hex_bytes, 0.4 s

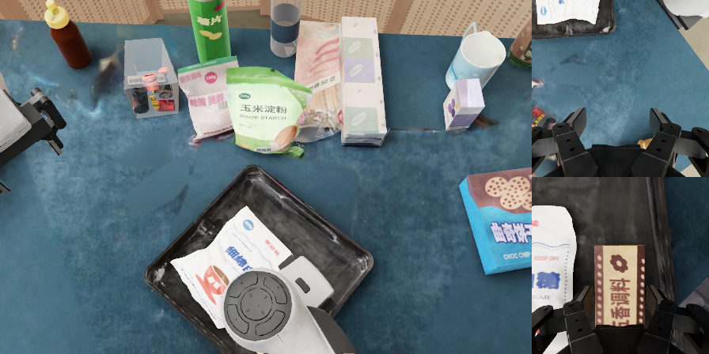R 18 822 109, 8 99 7, 65 0 -76, 60. L -305 571 275, -1 100 -1, -71 -1 -70, 70. Camera 853, 0 91 41, 100 0 0

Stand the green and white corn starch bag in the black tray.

82E7F46C17F27F17FB49F8008008008008008002D2
